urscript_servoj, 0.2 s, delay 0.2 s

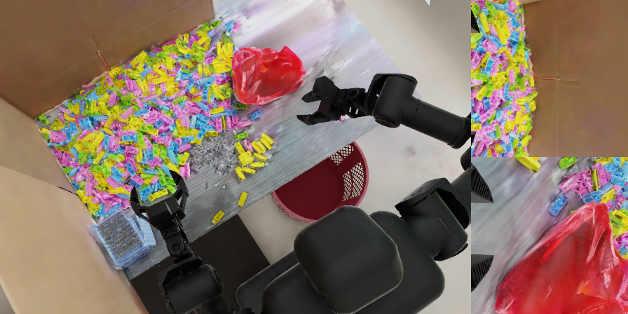R joints -8 -66 14 -120 -56 54 12, 452 -277 56, 49 40 -77, 63 -78 0, 56. L joints 3 7 9 -157 16 78 -3, 471 227 232, 94 -14 -30, -14 -99 2, 94. Camera 147 167 1326, 22 -14 -97, -54 -84 -1
servoj([-0.1312, -1.1576, 0.2388, -2.1014, -0.9803, 0.9366, 0.2048]) # right
rq_move(103) # right
servoj([0.0441, 0.1262, 0.1602, -2.7374, 0.2720, 1.3528, -0.0451]) # left
rq_move(0) # left

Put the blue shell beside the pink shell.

servoj([-0.2923, -0.7229, 0.1511, -2.0769, -1.2860, 1.3606, -0.4650]) # right
rq_move(101) # right
